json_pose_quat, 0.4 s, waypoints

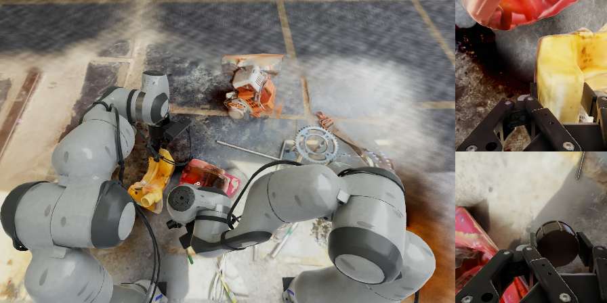R 265 138 114, 7 10 -99, -50 87 5, 48. L 505 244 188, -38 12 -92, -81 43 39, 51. Camera 38 1 1071, 48 -3 -88, -4 -100 1
{"right": {"position": [0.265, 0.138, 0.114], "rotation": [0.046, -0.256, 0.965, 0.039], "gripper": 0.048}, "left": {"position": [0.505, 0.244, 0.188], "rotation": [0.133, 0.512, -0.835, -0.152], "gripper": 0.051}}

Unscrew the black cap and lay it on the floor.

{"right": {"position": [0.272, 0.166, 0.067], "rotation": [0.008, -0.253, 0.967, 0.009], "gripper": 0.007}, "left": {"position": [0.506, 0.264, 0.130], "rotation": [0.152, 0.549, -0.793, -0.216], "gripper": 0.012}}
